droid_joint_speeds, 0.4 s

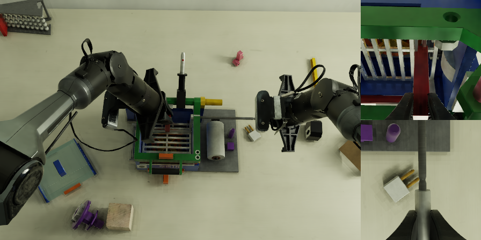R joints 4 100 -60 21 41 -103, 360 -230 87, 25 24 -94, 97 -1 26, 12. L joints -29 118 -86 -35 55 -97, 351 8 103, -1 -49 -87, 100 -1 -1, 13. Camera 3 2 849, 42 -3 -91, 0 -100 4

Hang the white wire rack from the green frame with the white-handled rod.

[0.09, 0.02, -0.01, -0.02, -0.03, 0.10, 0.93, 0.00, 0.00, 0.00, 0.00, 0.00, 0.00, 1.00]
